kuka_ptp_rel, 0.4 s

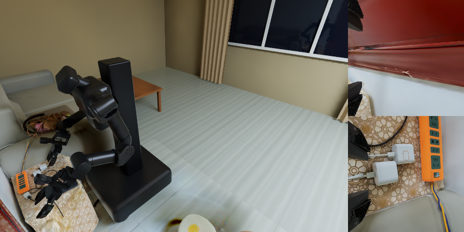R joints 27 -25 6 -122 -45 42 -35, 330 -262 26, 61 -8 -79, -13 -99 0, 53. L joints 9 11 1 -124 10 55 -3, 485 231 140, 80 -11 -59, -13 -99 0, 82. Camera 359 1141 1065, -60 -61 -52, -72 70 0

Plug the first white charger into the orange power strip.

R: PTP_REL {A1 4.85, A2 -0.27, A3 3.36, A4 2.94, A5 9.81, A6 -15.32, A7 5.45}
R: GRIP(54.1)
